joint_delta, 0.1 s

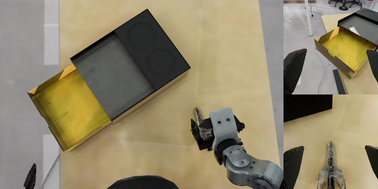R joints 8 -57 -11 -54 90 49 -41, 213 -174 105, 70 12 -70, 17 -99 0, 80. L joints 12 17 80 -41 -24 50 -82, 148 288 181, 91 -31 -26, -31 -95 4, 82. Camera 149 5 859, 19 -2 -98, -10 -99 0

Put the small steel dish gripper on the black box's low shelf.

R534521500484446495531502
